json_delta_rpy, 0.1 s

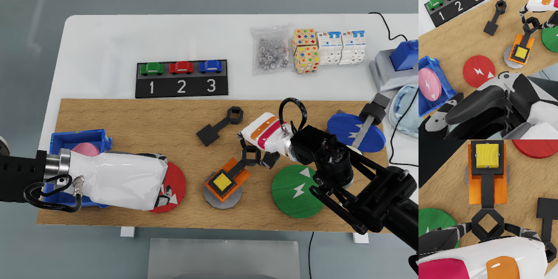R 423 -23 110, -20 19 -96, 67 74 0, 44, tips -26 113 190, -27 174 197, -32 130 140, -50 131 138, -69 135 136. L 299 160 309, 34 -7 -94, -36 -93 -6, 63, tips 26 108 192, 27 185 198, 33 132 139, 50 134 137, 68 137 135. Camera 174 23 875, 34 7 -94, 9 -100 -4

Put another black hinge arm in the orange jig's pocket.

{"right": {"position": {"x": 0.2, "y": 0.0, "z": -2.4}, "rotation": {"roll": -0.1, "pitch": -0.1, "yaw": 0.2}, "grip": 0.00}, "left": {"grip": 0.69}}
